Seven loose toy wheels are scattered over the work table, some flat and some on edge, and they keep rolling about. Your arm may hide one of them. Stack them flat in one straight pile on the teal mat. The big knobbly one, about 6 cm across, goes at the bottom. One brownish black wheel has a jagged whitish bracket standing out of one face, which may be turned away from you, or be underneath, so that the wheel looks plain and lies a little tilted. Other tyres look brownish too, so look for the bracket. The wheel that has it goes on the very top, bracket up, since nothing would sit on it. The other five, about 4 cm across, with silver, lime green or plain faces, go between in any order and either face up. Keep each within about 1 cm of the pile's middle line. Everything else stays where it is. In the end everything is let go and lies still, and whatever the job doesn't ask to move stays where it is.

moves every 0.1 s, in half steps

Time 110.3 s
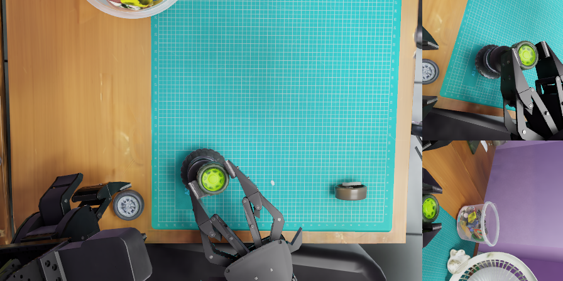C597 R503654225452519585587500549035e588593150 L482669211548586513525501403056e396576163

R484502496509500505490
R486502496507500505490
R492500499
hold
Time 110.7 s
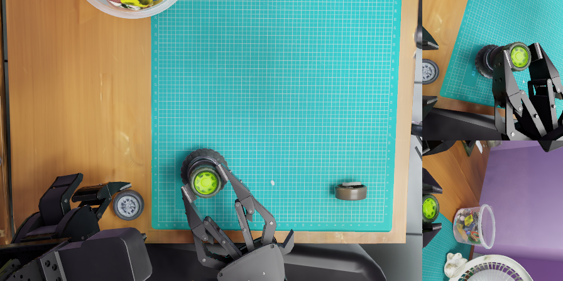C597 R502655224451515586587500549035e584594149 L482669211548586513525501403056e396576163

R498498502
hold
R498498502
R496498501
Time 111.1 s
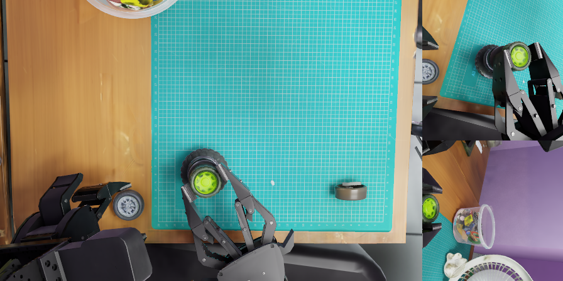C597 R502655224451514586587500549035e583594149 L482669211548586513525501403056e396576163

hold
hold
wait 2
R500504500
R500510500
